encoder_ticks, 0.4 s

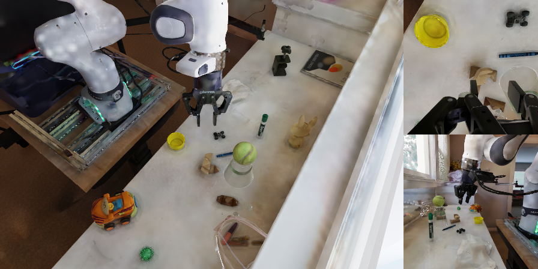R joints -21 -24 36 -158 -9 145 70, 411 37 145, 18 -28 -94, 76 64 -4, 44. Camera 665 -355 745, -33 47 -82, 82 57 0
1804,1779,2453,253,1946,3698,2842,44

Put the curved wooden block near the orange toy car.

1632,1885,2581,305,1789,3728,3105,44
